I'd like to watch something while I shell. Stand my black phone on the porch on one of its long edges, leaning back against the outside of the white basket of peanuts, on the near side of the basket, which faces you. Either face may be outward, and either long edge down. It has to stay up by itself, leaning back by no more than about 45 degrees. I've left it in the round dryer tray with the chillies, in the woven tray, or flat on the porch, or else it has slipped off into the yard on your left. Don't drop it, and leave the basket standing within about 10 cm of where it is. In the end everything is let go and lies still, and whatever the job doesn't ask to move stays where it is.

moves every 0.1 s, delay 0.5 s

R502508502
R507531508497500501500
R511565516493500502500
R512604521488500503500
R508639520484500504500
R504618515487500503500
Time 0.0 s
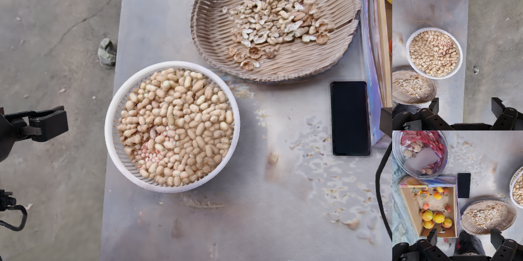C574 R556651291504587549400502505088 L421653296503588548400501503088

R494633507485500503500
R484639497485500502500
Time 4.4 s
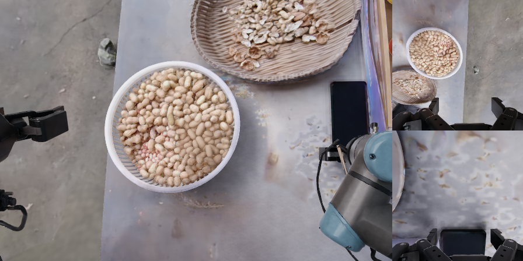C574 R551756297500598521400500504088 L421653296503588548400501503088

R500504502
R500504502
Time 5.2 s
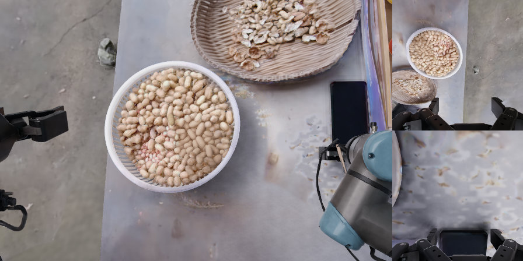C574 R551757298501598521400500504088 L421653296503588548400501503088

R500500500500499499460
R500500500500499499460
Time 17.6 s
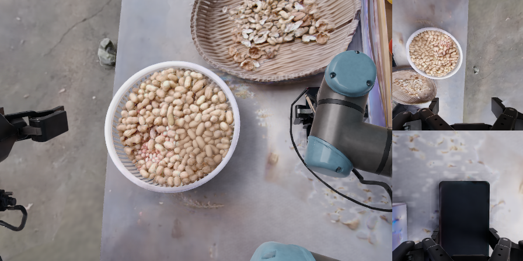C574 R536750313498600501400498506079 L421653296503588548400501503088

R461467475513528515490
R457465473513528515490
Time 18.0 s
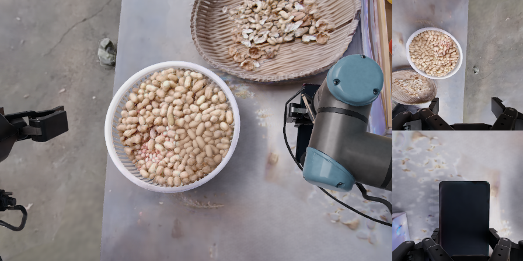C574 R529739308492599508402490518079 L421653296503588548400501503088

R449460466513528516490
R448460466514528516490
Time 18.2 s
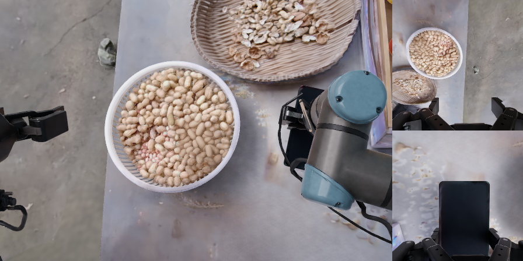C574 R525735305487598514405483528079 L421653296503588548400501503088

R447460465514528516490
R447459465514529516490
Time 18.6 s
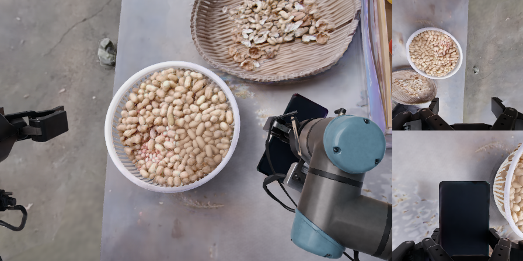C574 R512725297478593530420466549079 L421653296503588548400501503088

R448459464513528516490
R448458464513528516490
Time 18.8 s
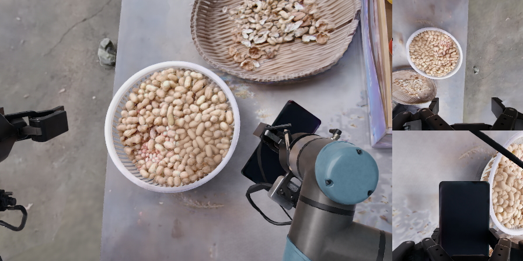C574 R506720292477589538428458556079 L421653296503588548400501503088

R448458464514528517490
R448457464514529517490
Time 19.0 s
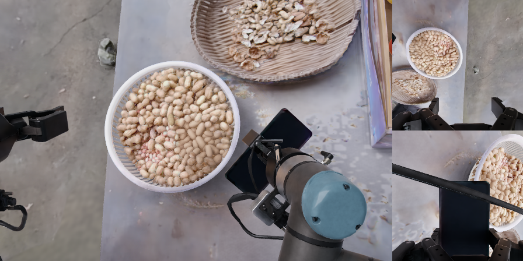C574 R500715288476585546439450561079 L421653296503588548400501503088

R448457464515529517490
R461466472511522513490
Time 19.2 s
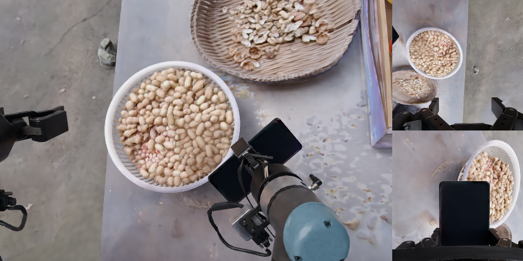C574 R495711285476582552447445564079 L421653296503588548400501503088

R473475481508515510490
R484484489505508506490
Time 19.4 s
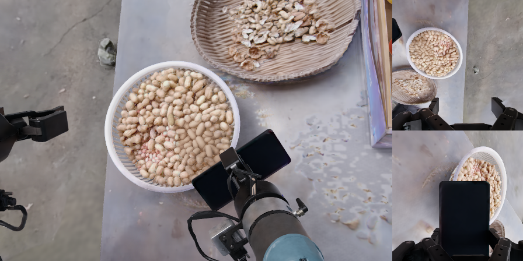C574 R489707281478578558458438567079 L421653296503588548400501503088

R492490495503504504490
R496494498
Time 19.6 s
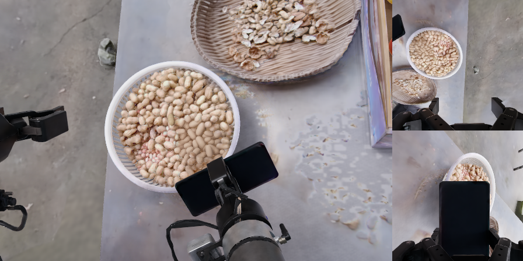C574 R483702276480573565470432567079 L421653296503588548400501503088

R498496499
R499498500
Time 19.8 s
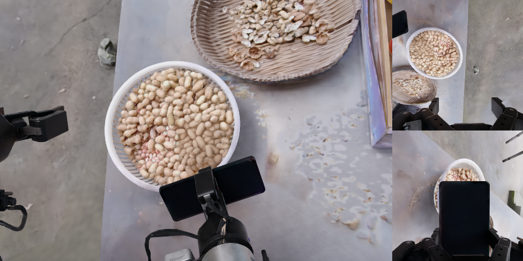C574 R478698272483569570481428567079 L421653296503588548400501503088

hold
hold
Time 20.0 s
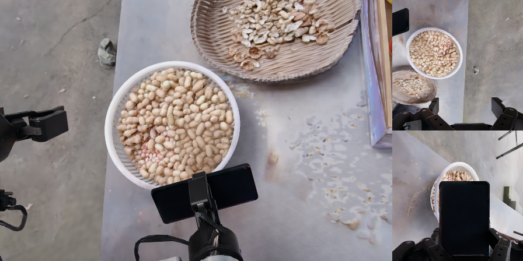C574 R477697271483568572484426566079 L421653296503588548400501503088

hold
hold
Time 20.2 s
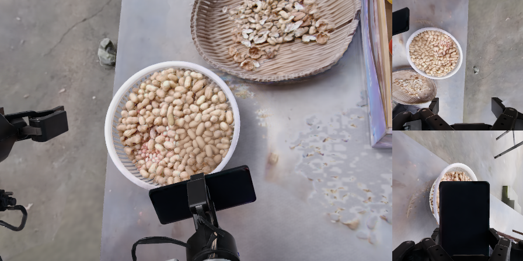C574 R476696271483567572485426565079 L421653296503588548400501503088

L501502500499499499500
L503507498498498497500
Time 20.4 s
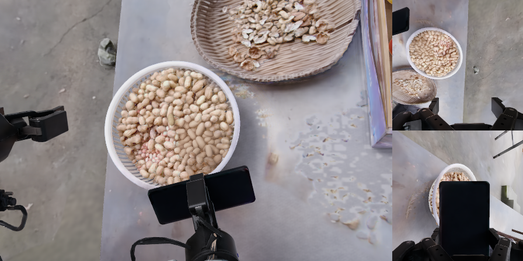C574 R476696271483567572486426565079 L421653296503588548400501503088

L507515496495495494500
L512525493491491490500
L517535489487487485500
L522544485483483481500
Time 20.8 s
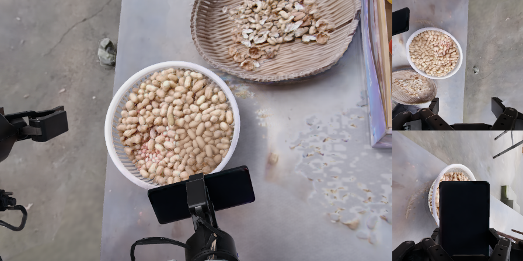C574 R476696271483567572486426565079 L421653296503588548400501503088

L527551480479478477500
L531556476476474474500
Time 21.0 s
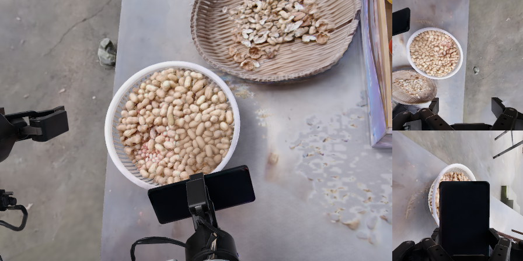C574 R476696271483567572486426565079 L422653296503588547400503502088

L534559471472470472500
L537559467468466470500
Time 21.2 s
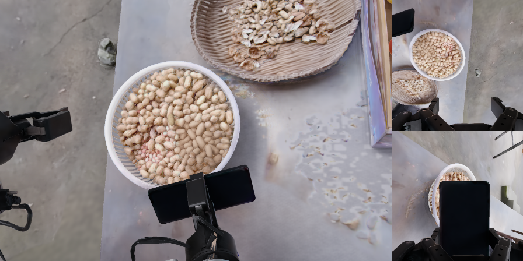C574 R476696271483567572485426565079 L424658295507590543401509496088

L539558464464463469500
L540555462460459469500
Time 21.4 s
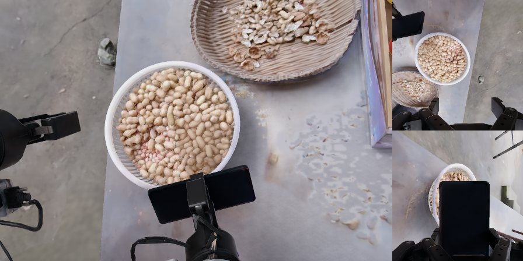C574 R476696271483567572485426565079 L426662293511592538402516490088

L541550461456457469500
L541544461453455469500
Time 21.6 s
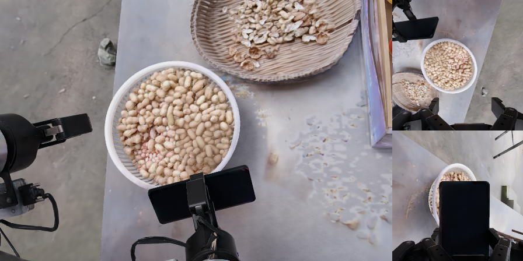C574 R476696271483567572485426565079 L430669290517594531406525477088

L541538462451454470500
L540530464449454471500
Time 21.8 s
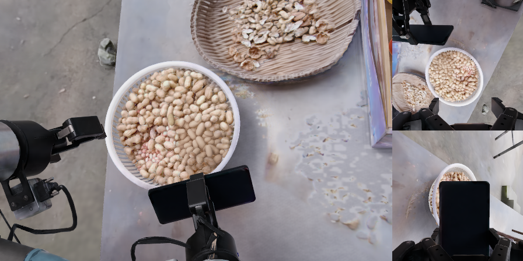C574 R476696271483567572485426565079 L436678285529594519417534455088

L537523468448455472500
L535516472447456474500
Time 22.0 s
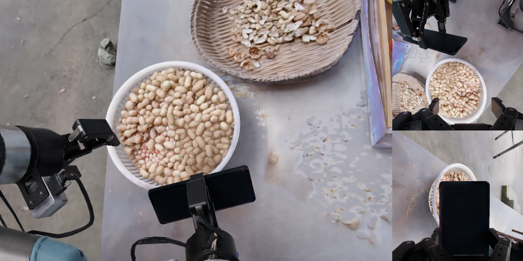C574 R476696271483567572485426565079 L440683282536593511428535441088

L531510476447458475500
L527505481448461476500
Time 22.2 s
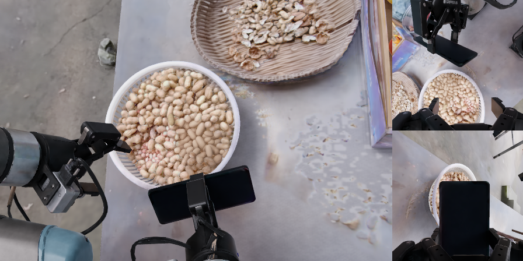C574 R476696271483567572485426565079 L445688277547588501445531422088

L523501486450464478500
L519498491453467479500
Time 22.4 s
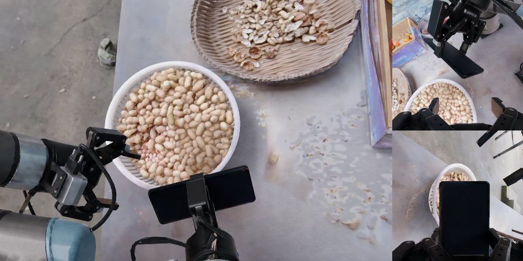C574 R476696271483567572485426565079 L450691273559581494465519408088

L515496494457471481500
L511495497461475483500
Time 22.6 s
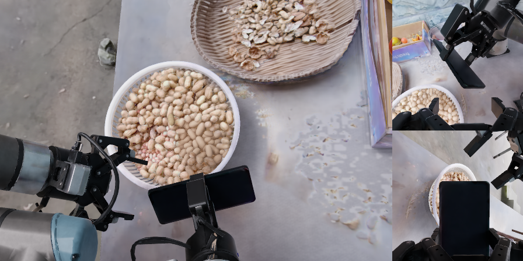C574 R476696271483567572485426565079 L455693269572569488487496401088

L508495499467479485500
L505495500473484488500
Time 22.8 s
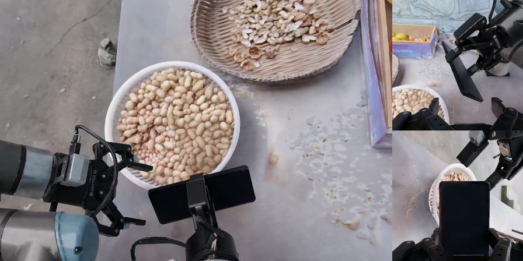C574 R476696271483567572485426565079 L458694267578561487498481402088

L503497501481489491500
L502498501488493494500
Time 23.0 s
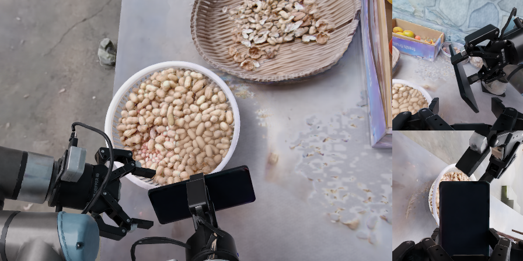C574 R476696271483567572486426565079 L460693266585551487509462408088

L501499501493496497500
L500500500496498498500
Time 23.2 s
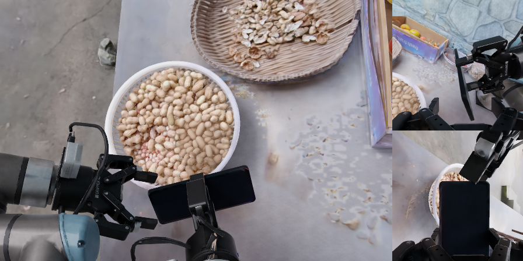C574 R476696271483567572486426565079 L461693266590543489514447416088

hold
hold
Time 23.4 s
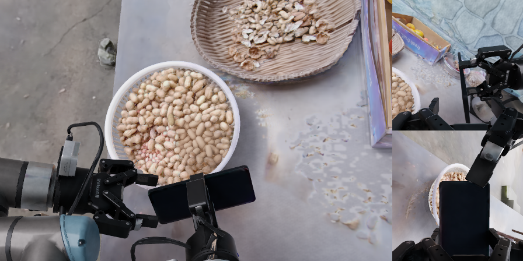C574 R476696271483567572485426565079 L462692266593536490517437424088

hold
hold
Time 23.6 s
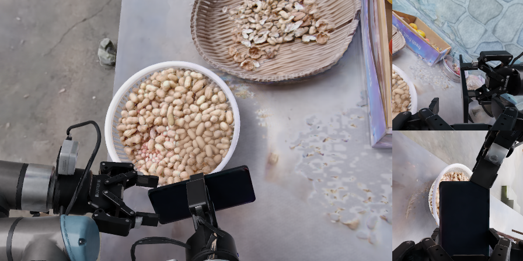C574 R476696271483567572485426565079 L462692266593534491517434426088

L500500500500500501460
L500501500500500501460
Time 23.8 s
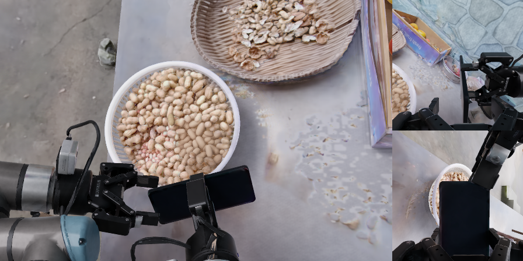C574 R476696271483567572485426565079 L462692266594534491517433427088

L500500500500500501460
hold
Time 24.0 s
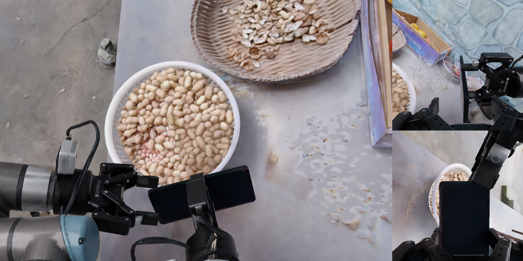C574 R476696271483567572485426565079 L462692266594533491517433428088

L501500500500500500460
L501500500500500500460
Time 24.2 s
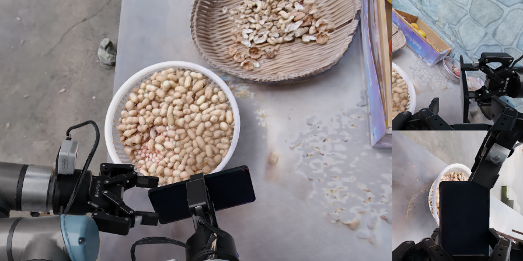C574 R476696271483567572485426565079 L462692266594533491517433428088

L501500500500500500460
L500500500500500500460
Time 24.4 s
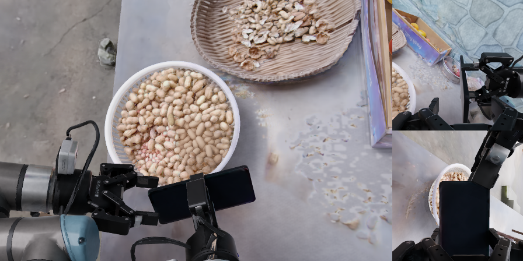C574 R476696271483567572485426565079 L462692266594534491518433428071

L500500500500500500460
L500500500500500500471
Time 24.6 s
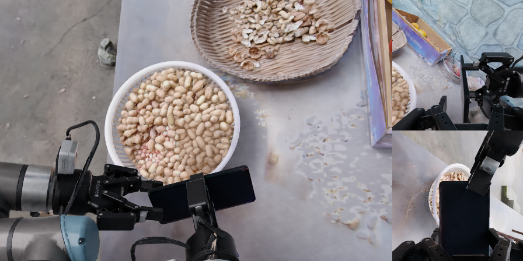C574 R476696271483567572485426565079 L462692266594534491518433428050

L500500500500500500485
L500500500500500500492
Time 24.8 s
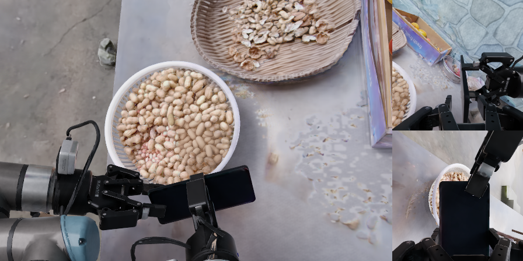C574 R476696271483567572485426565079 L462692266594534491518433428036

L500500500500500500492
L500500500500500500492
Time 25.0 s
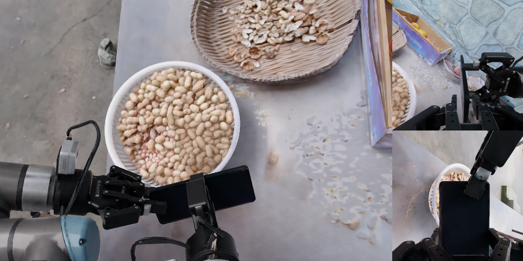C574 R476696271483567572485426565079 L462692266594534491518433428016

hold
hold
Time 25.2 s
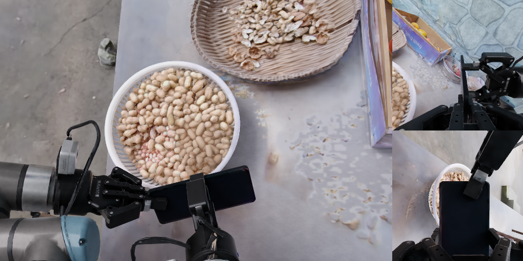C574 R476696271483567572485426565079 L462692266594534491518433428009

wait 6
R500500500500500499514
R500499500500500500510
R500499500500500500510
R500499500500500500510
R502493493500500500509
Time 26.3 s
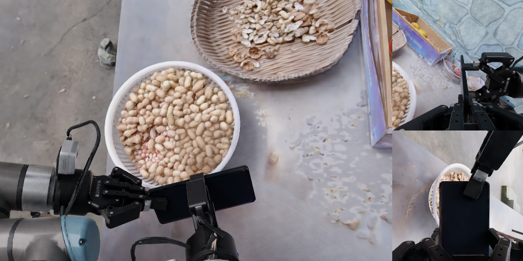C574 R476696271483567572485426565079 L462692266594534491518433428009

R504488487
R511475478
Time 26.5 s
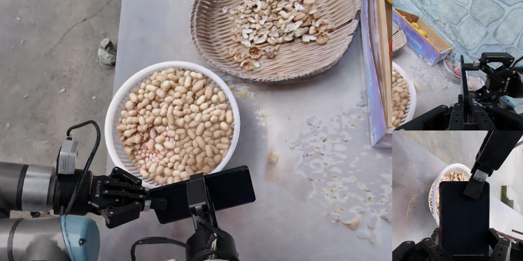C574 R476696271483567572485426565079 L462692266594534491518433428009

R517464471
R524455468
